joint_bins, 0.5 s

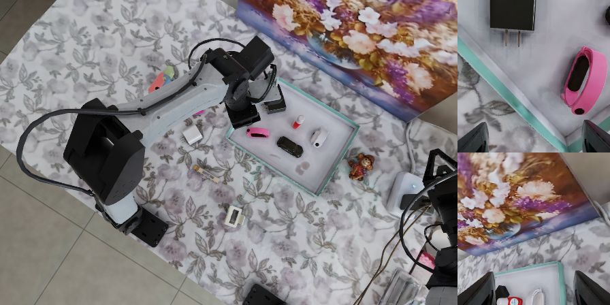R joints -20 88 66 -11 -39 24, 443 -278 250, 83 37 -42, 1 -76 -65, 58. L joints -12 111 85 -53 8 28, 390 120 88, 15 -17 -97, -66 -75 2, 69. Camera 161 21 769, 16 11 -98, 53 -85 -1

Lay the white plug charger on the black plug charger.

128 128 128 128 128 128 150 146 83 66 145 128 127 178
